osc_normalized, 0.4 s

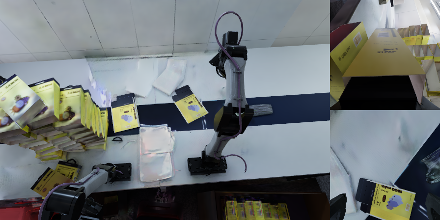R 399 -347 298, 41 -24 -88, -78 -59 -21, 81. L -95 437 96, 43 89 -13, 20 5 98, 44. Camera -145 -22 968, 46 -3 -89, -8 -100 -1

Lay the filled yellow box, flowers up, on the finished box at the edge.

[0.000, 0.000, 0.000, 0.000, 0.000, 0.000, -0.84, 0.002, -0.001, 0.003, 0.005, 0.003, 0.000, 0.34]
